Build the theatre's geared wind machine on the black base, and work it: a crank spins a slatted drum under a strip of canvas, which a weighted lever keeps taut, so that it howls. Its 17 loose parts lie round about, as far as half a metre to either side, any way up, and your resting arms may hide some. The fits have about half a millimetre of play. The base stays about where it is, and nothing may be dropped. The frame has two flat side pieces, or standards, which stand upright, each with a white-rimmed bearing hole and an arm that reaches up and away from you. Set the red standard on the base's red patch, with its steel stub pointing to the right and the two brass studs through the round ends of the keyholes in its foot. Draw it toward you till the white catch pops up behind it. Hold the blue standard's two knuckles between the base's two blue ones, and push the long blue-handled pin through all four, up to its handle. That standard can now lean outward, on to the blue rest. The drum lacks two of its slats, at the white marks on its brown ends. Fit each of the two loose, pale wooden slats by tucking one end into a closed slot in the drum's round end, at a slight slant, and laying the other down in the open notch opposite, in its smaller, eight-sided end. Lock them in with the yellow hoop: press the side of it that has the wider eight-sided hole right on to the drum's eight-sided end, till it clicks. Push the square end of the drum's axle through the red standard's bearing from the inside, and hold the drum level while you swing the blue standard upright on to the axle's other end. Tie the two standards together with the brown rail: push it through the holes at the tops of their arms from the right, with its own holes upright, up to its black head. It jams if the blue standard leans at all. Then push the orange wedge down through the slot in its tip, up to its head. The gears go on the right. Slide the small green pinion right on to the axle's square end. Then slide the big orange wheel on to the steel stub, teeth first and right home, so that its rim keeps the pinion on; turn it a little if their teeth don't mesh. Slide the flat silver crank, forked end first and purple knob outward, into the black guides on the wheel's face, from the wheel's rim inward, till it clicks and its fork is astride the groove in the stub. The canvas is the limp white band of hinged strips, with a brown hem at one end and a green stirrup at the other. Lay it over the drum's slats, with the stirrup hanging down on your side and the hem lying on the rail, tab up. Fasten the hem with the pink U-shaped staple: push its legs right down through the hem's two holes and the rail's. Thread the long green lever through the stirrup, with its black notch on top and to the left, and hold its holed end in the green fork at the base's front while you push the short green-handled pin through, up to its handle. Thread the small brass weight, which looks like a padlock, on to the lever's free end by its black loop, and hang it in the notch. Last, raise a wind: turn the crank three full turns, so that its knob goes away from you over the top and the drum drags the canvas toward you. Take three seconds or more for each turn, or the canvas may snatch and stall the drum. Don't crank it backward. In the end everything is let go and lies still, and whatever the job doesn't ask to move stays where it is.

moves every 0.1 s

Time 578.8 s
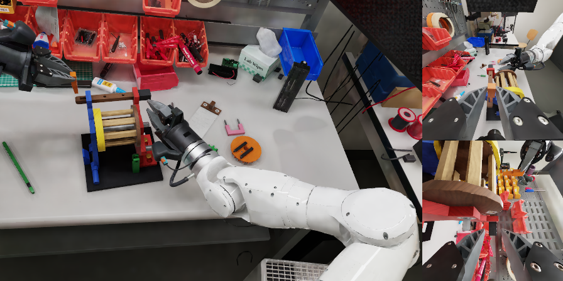C552 R493673404431500572500400500030e594626311 L451653398583551524528499404014e404608302

L505502507
L504503505
L504505504500499500490
L503506503
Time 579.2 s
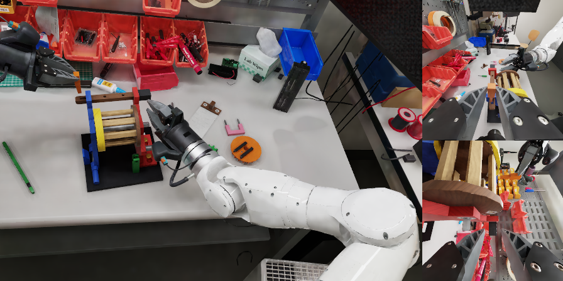C552 R493673404431500572500400500030e594626311 L452655399583551524529499404014e405609303

L503505501
L502502501
hold
Le497504500
